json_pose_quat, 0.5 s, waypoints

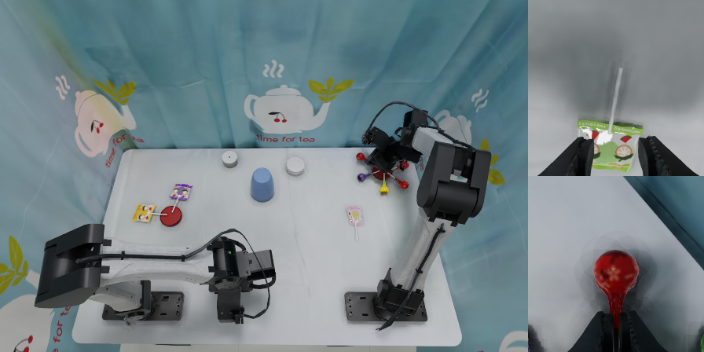R 442 -344 26, 31 36 -88, 76 -65 0, 3. L 58 76 47, 9 0 -100, -4 100 0, 25. Camera -106 -8 874, 50 1 -87, 0 -100 -1
{"right": {"position": [0.442, -0.344, 0.026], "rotation": [0.102, -0.879, -0.407, -0.225], "gripper": 0.003}, "left": {"position": [0.058, 0.076, 0.047], "rotation": [0.046, -0.020, 0.999, 0.001], "gripper": 0.025}}

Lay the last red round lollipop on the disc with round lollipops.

{"right": {"position": [0.441, -0.344, 0.026], "rotation": [0.097, -0.879, -0.406, -0.228], "gripper": 0.000}, "left": {"position": [0.059, 0.075, 0.014], "rotation": [0.047, -0.020, 0.999, 0.004], "gripper": 0.026}}
